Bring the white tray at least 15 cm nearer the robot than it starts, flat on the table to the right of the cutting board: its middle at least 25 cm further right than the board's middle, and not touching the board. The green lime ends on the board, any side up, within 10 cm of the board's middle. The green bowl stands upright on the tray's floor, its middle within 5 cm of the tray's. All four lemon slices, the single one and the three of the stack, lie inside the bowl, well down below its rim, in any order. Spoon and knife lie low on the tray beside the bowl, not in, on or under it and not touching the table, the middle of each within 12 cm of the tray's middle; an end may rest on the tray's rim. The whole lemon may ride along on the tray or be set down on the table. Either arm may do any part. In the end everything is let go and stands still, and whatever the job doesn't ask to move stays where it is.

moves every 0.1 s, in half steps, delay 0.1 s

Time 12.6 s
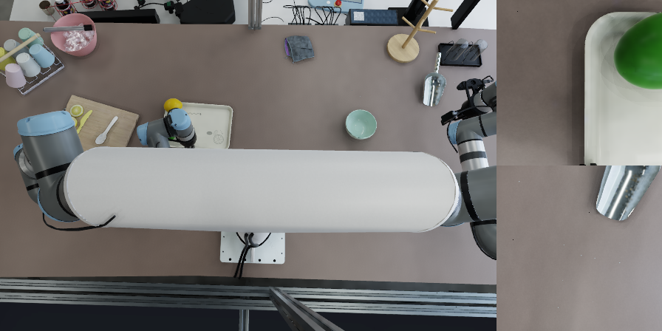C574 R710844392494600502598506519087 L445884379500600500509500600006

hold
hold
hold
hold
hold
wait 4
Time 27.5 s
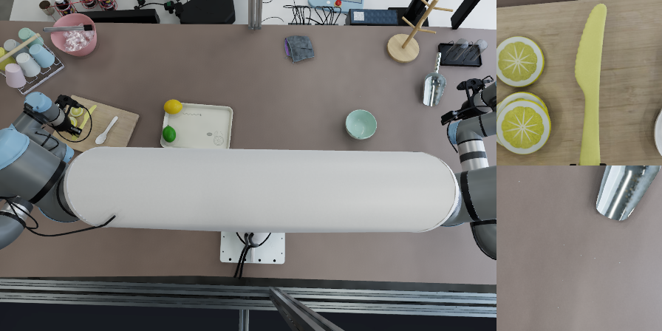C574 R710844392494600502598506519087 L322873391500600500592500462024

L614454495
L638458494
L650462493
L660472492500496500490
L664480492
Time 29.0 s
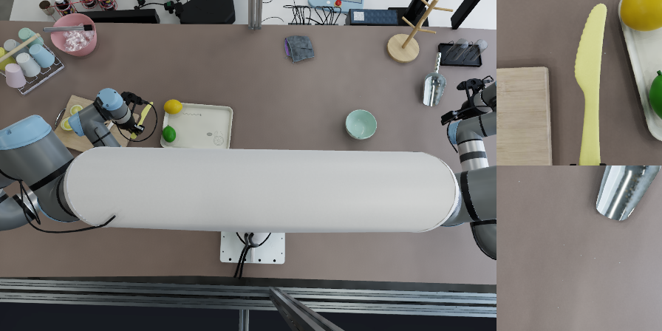C574 R710844392494600502598506519087 L390865390500600500594500466024

L670500496500494500490
L672500496
L672500496500494500490
L672500496
L672500494500494500490
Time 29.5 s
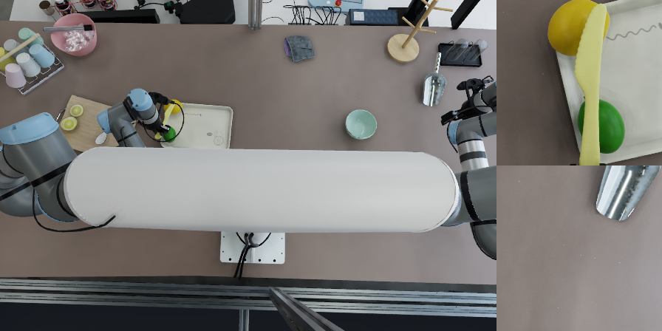C574 R710844392494600502598506519087 L416865390500600500595500469024

L670500494
L670502494
L668506496500496500490
L662526496
L656546497
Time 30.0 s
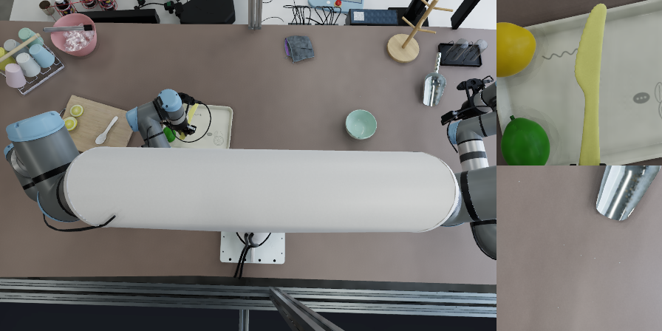C574 R710844392494600502598506519087 L441865389500600500596500471024

L626580496
L600608498
L566612498
L540608500
L520588499
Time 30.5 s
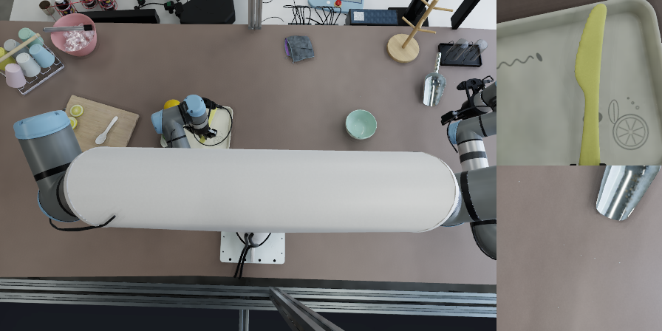C574 R710844392494600502598506519087 L459876389500600500596500471023

L508570500
L502548500
L500530500
L500518500
L500510500
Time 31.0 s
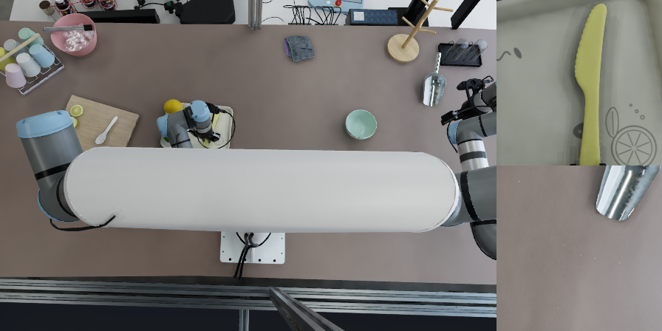C574 R710844392494600502598506519087 L461886388500600500596500471023

L500506500
hold
hold
hold
hold
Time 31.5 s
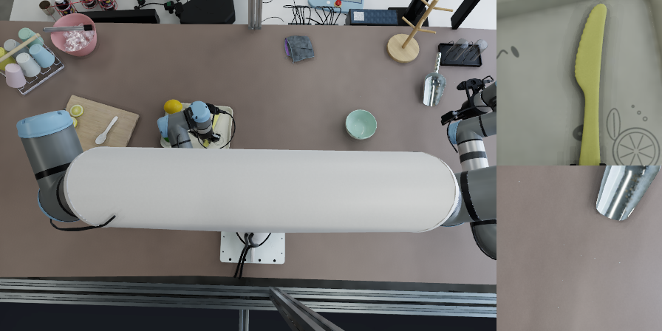C574 R710844392494600502598506519087 L461887388500600500596500472023

hold
L500496500500498500514
L500496500500498500511
L500496500500498500511
L500496500500500500511
L500470500500500500507
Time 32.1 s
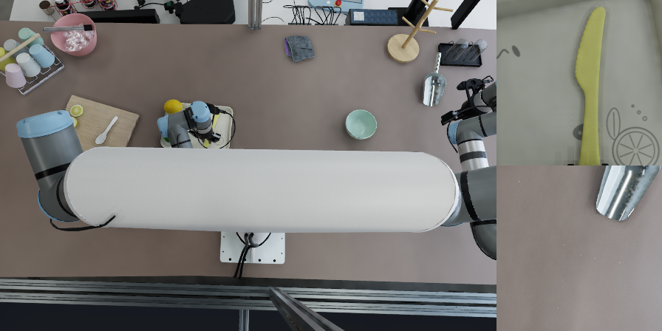C574 R710844392494600502598506519087 L461887388500600500596500472031

L500444500
L486404503
L474374504
L432380508
L396394510500502500500
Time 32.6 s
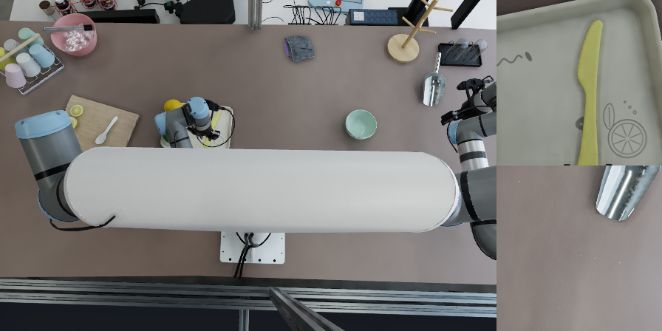C574 R710844392494600502598506519087 L460877389500600500596500472035

L353428515500506500500
L321458517500508500500
L299482518500510500500
L287494521500512500500
L281502521500512500500
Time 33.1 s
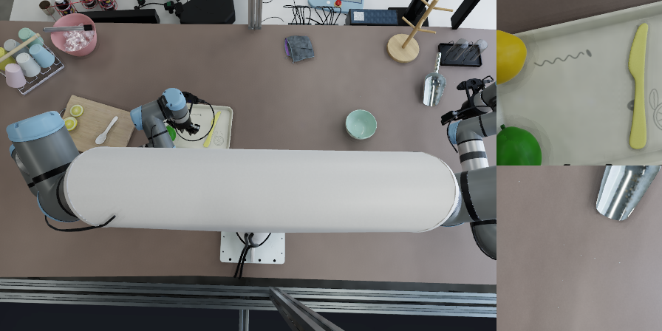C574 R710844392494600502598506519087 L439866391500600500595500469035

L277504521500514500500
L277506521500514500500
L275506520500514500500
L273510520500514500500
L273510520500514500500
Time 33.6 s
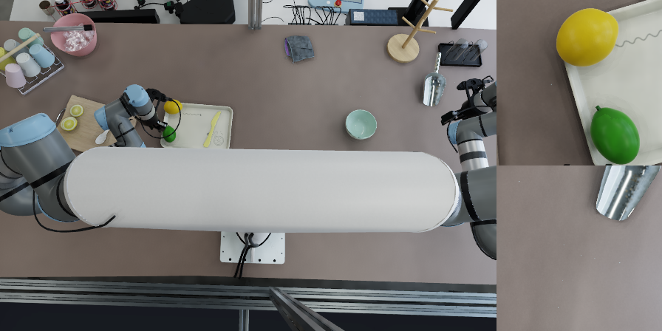C574 R710844392494600502598506519087 L406866395501600500593500463035

L273518520500514500500
L273524520500514500500
L279538519500512500500
L283548519500510500500
L313552515500506500500
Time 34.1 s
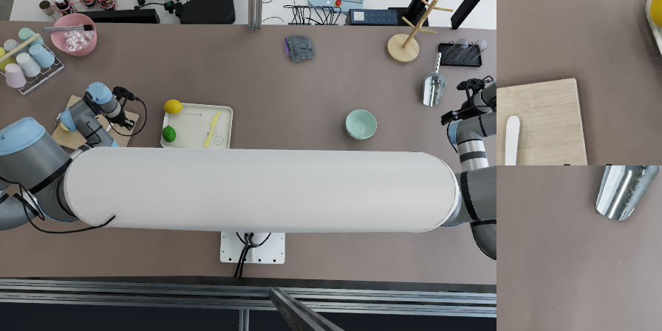C574 R710844392494600502598506519087 L373869398501600500590500456035

L338554512
L386542507
L426528502
L458518501
L476510497
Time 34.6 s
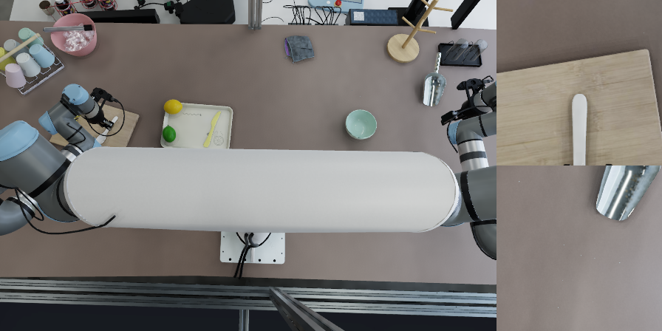C574 R710844392494600502598506519087 L352875400501600501589500455035

L486506497
L490504497
L494504498
L496502498
hold
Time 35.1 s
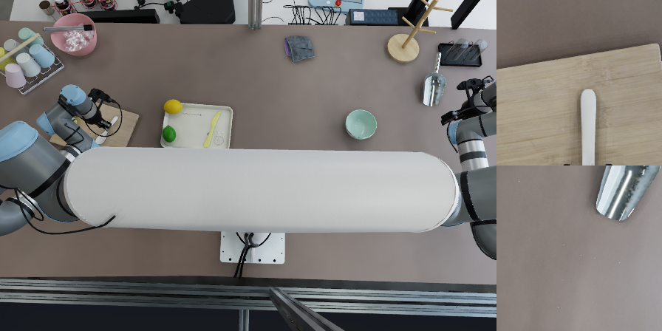C574 R710844392494600502598506519087 L350876400501600501589500455035

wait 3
L504516502
L508534502500498502500
L508544502
L508546504
L506540502
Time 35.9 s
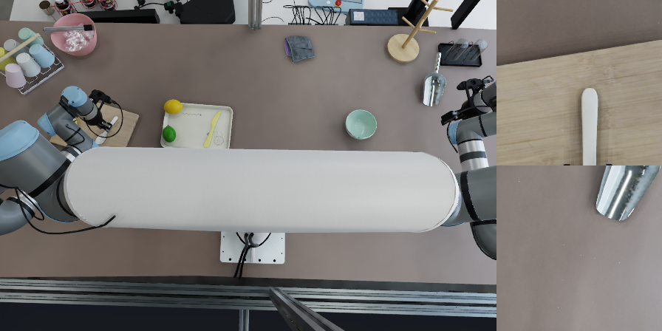C574 R710844392494600502598506519087 L350879400500600500589500455035

L504532502
L504522502
L504514502
L504508502
L504504502
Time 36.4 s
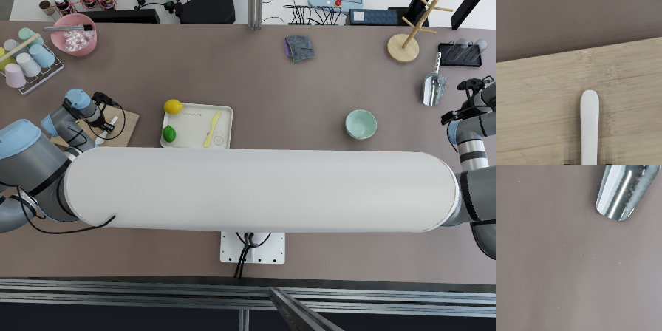C574 R710844392494600502598506519087 L350884400500600500590500455035

hold
hold
hold
hold
L498498500500500500466
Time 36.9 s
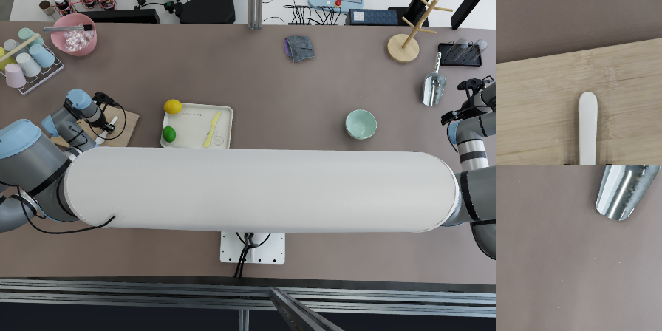C574 R710844392494600502598506519087 L351884400500600500589500455035

L498498500500500500466
L498498500500500500466
hold
L498498500500500500481
L500498500500500498487
